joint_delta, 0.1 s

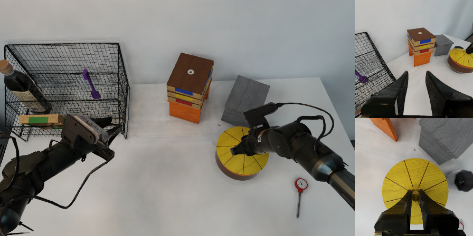R joints 17 81 -51 -2 42 2, 307 -200 134, 35 11 -93, 29 -96 0, 14. L joints 3 69 -40 -87 43 104, 329 162 246, 68 -61 -41, -67 -74 -1, 30. Camera 25 15 792, 50 -3 -87, -5 -100 0

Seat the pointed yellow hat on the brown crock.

R497505504505499497486 L500500500500500500501
